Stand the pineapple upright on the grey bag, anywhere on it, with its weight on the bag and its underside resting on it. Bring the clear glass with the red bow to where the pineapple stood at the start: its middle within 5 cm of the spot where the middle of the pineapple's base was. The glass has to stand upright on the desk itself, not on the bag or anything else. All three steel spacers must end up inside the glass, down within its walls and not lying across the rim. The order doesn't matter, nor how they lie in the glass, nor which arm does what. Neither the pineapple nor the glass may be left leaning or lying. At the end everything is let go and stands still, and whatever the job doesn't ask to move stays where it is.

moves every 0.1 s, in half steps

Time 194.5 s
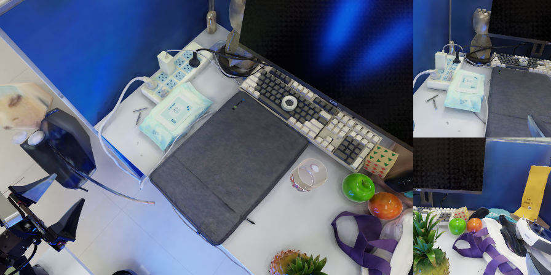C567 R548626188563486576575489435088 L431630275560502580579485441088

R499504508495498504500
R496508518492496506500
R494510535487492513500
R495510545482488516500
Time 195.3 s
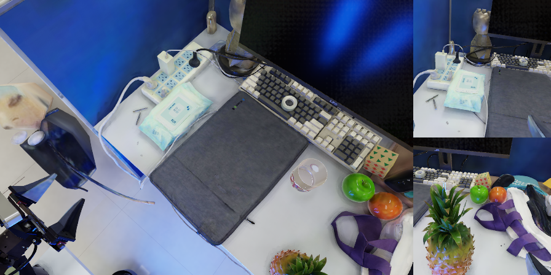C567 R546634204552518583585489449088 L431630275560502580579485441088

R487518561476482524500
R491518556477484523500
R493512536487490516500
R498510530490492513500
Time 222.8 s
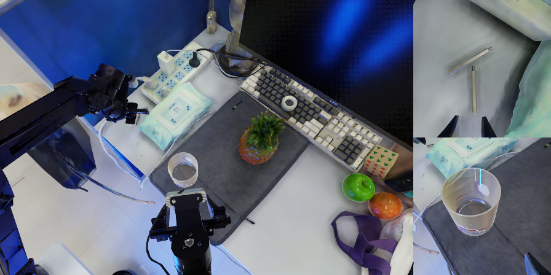C567 R488654276486556582598499518086 L444680341519594528597485482017

L496502498
hold
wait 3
L503510500500506500500
L505520503500512500500
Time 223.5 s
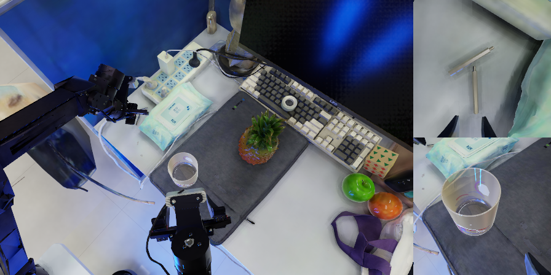C567 R488654276486556582598499518086 L444681341520594527597486480017

L509532508500514500500
L510538510500514500500
L507528509500508500500
L507518509
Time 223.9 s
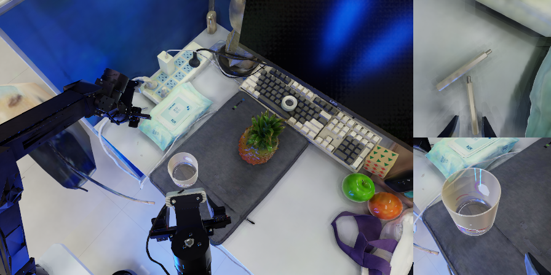C567 R488654276486556582598499518086 L445688342521595525595486474017

L506512508
L505514506
L504508505
L503508500
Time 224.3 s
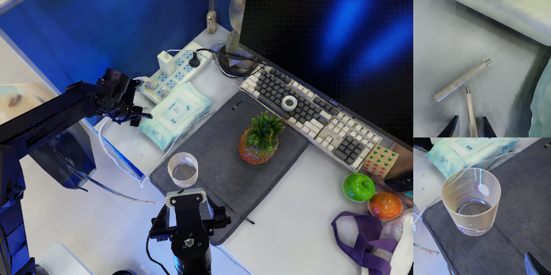C567 R488654276486556582598499518086 L446688343522594526595486473017

L502508499498500501483
L500508497498500501483
L502508496498502501495
L502508496
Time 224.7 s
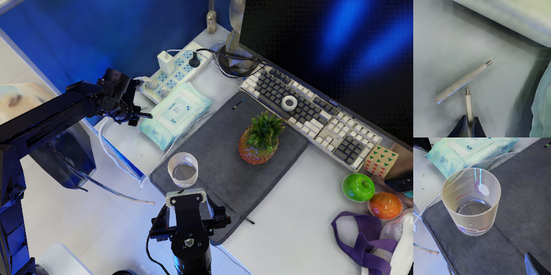C567 R488654276486556582598499518086 L446689343521594527595486473004

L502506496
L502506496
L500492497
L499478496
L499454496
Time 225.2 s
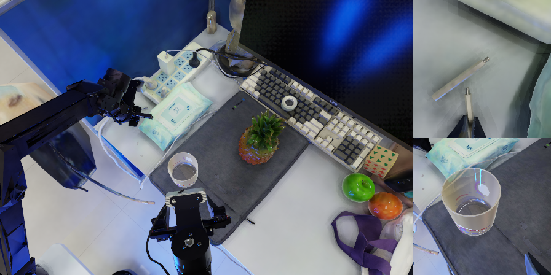C567 R488654276486556582598499518086 L446688342521595524595486473004

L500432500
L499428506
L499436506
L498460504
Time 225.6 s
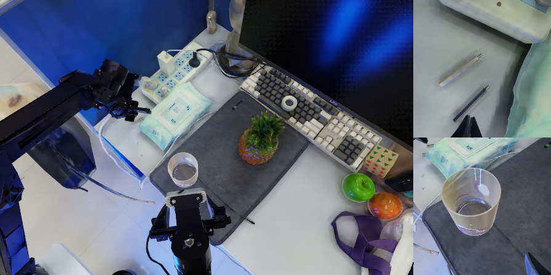C567 R488654276486556582598499518086 L446680342520595524595486473000

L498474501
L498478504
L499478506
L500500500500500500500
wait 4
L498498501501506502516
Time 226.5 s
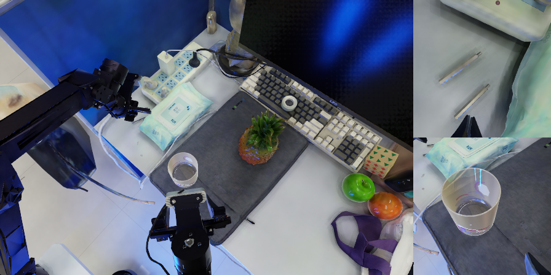C567 R488654276486556582598499518086 L446680342520595523595486473000

L497500500502512503516
L497500500505522503512
L497500500507530505500
L497496500509536505500
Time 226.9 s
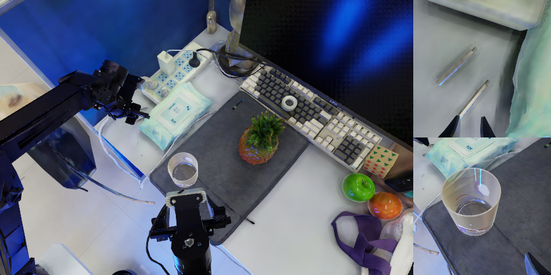C567 R488654276486556582598499518086 L446681341521595522590490459016

L498494501509540505500
L498492501509542505500
L498490501509542505500
L497492500509542505500
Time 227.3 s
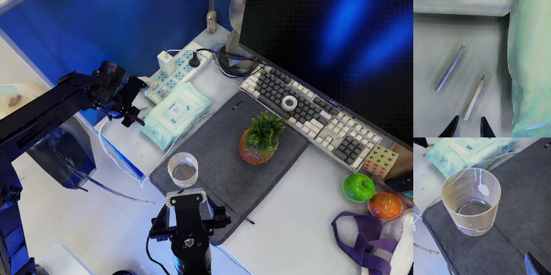C567 R488654276486556582598499518086 L445682340523595520577495437016

L497492500509542505500
L496492498509542505500
L496492498511542507500
L496492498511540507500
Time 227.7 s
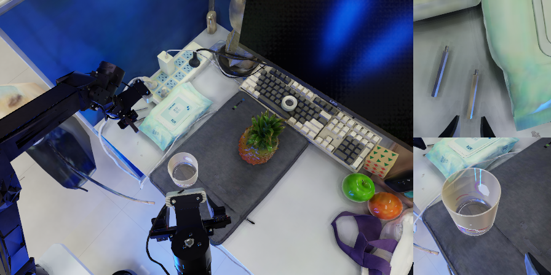C567 R488654276486556582598499518086 L444682339523595518558501419016

L497490500509540505500
L502504503507526502500
L507516505504514499500
L508522507503506498500
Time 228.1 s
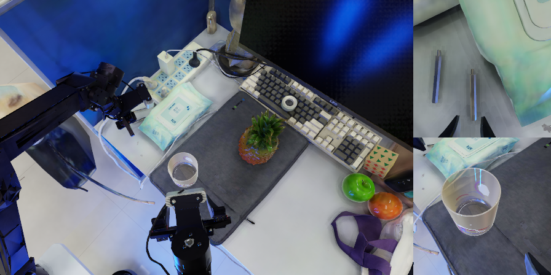C567 R488654276486556582598499518086 L444684339524595518546505411016

L507522505
L507516505
L507514505
L507512505
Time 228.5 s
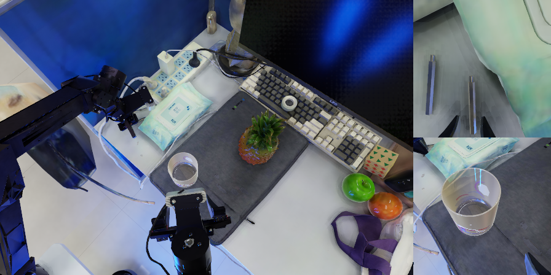C567 R488654276486556582598499518086 L444688340525595518545505411016

L508514504
L508514504
L505510503
L504506502
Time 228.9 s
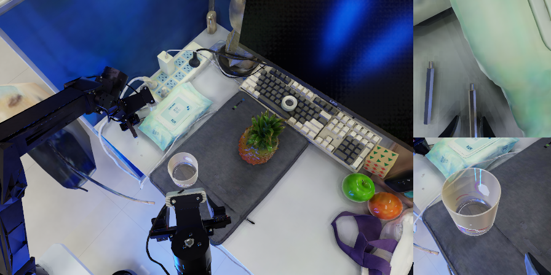C567 R488654276486556582598499518086 L445689341525595519545506411016

L502508499
L502508499
L502508499
L500506497
L500506497
L500506497
L499506498
L500506497
L500506497
L500506497
L499504498
L499504498
L499504498498502501484
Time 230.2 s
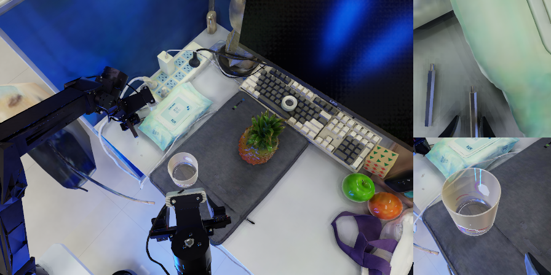C567 R488654276486556582598499518086 L446689341526595519545505411010

L499504498498502501484
L494502499501500504495
L493502501
L493502501
L493502501
L493490501
L493476501
L493452501
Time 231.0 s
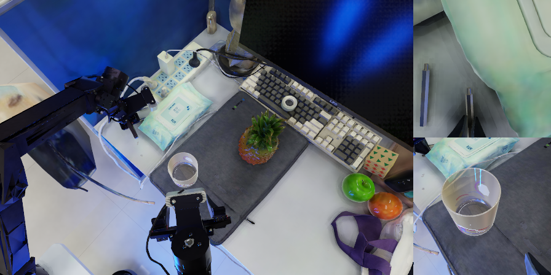C567 R488654276486556582598499518086 L446688340525595517544504411004

L492430503
L496426508
L496434508
L497456505
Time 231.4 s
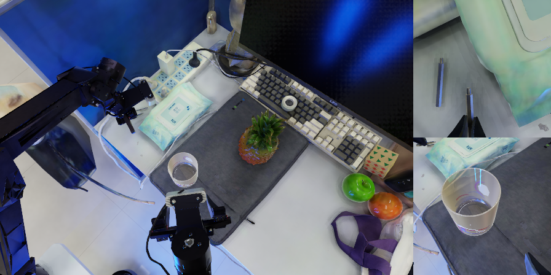C567 R488654276486556582598499518086 L445681340525596516544504411004

L497468505
L498472507
L499472508
L499474508
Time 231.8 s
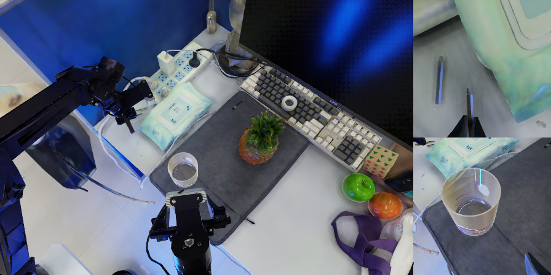C567 R488654276486556582598499518086 L445680340524596516544503410004

L499474508
L499480506
L498488504
L498496501
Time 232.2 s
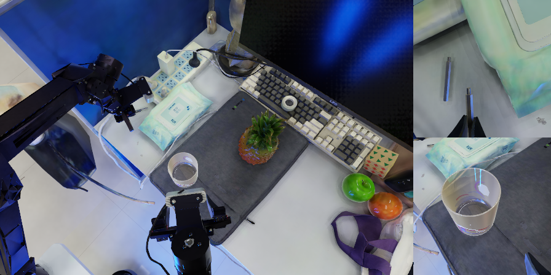C567 R488654276486556582598499518086 L445677341525595518545505411004

hold
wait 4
L510492487498494501497
L520484474496490501497
L537474456494482502497
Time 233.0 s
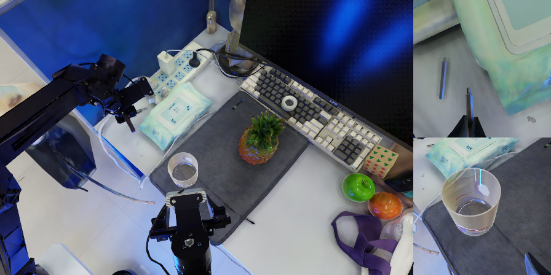C567 R488654276486556582598499518086 L447675338523595518547505412004

L540472448491478502497
L541472445490474503497
L539474446490474503497
L539472446491472505497
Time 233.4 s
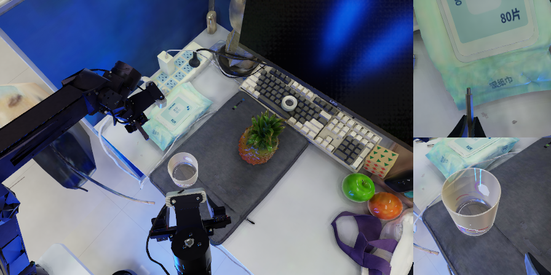C567 R488654276486556582598499518086 L456669328519597517558502419004

L539468446492472503497
L539468446492472503497
L538470447491472505497
L538472447491474505497
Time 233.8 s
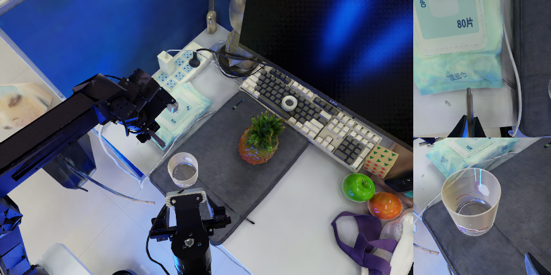C567 R488654276486556582598499518086 L463663320516598516568501427004

L536472446491474505497
L536476446492472506497
L538480445491472507497
L538490442491474507497
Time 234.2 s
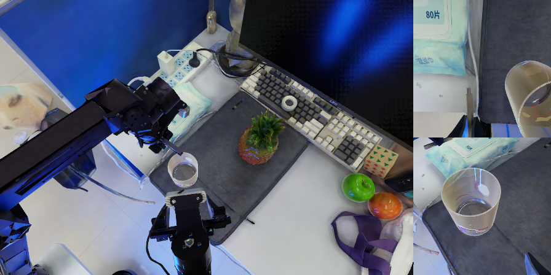C567 R488654276486556582598499518086 L472656310512598514578500437004

L537496440489474506496
L538500442492476506497
L539506443492476506497
L536528452489480509497
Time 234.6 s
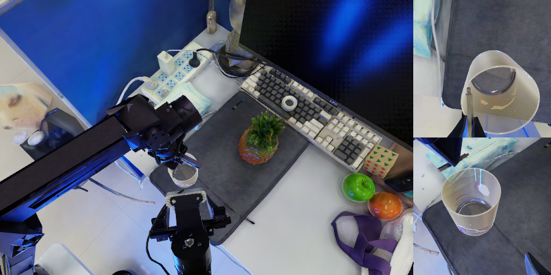C567 R488654276486556582598499518086 L481655298508599510586498449004

L527544461486482511497
L513538477489488509496
L504538489491492507497
L502538499491496505497
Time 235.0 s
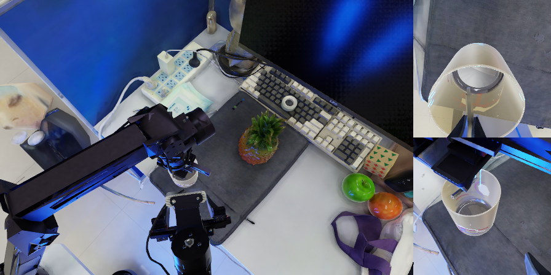C567 R488654276486556582598499518086 L484661294504600505589499454004

L500546500489498506497
L500540500492498506497
L499528498494500505497
L499526498494500505497
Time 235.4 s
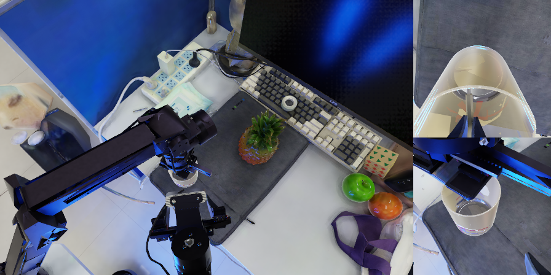C567 R488654276486556582598499518086 L484666294502600501589499455004

L499524498494500505497
L499526498494500505497
L499524498494500505497
L499524498495500504497
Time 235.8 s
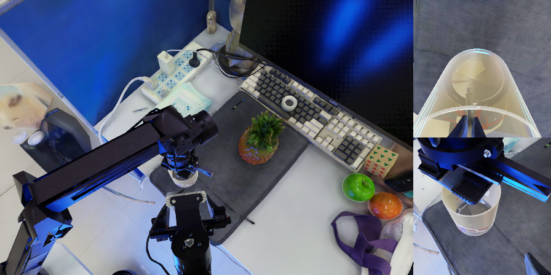C567 R488654276486556582598499518086 L484669295500600499589499455004

L496520498495500504496
L499514498
L499512498
L498510497
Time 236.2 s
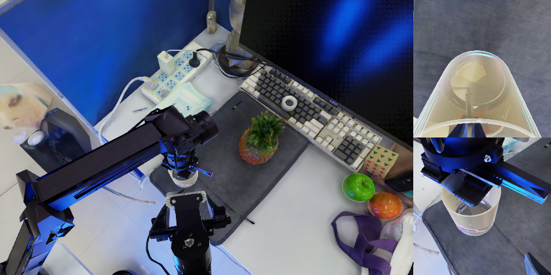C567 R488654276486556582598499518086 L484670295500600498589499455004

L498508497
L498510497
L498508497
L499504498
hold
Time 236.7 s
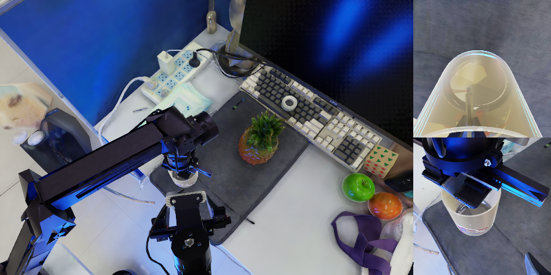C567 R488654276486556582598499518086 L484671294499600497589500455004

hold
hold
hold
L500500500500500500514
L500500500500500500507
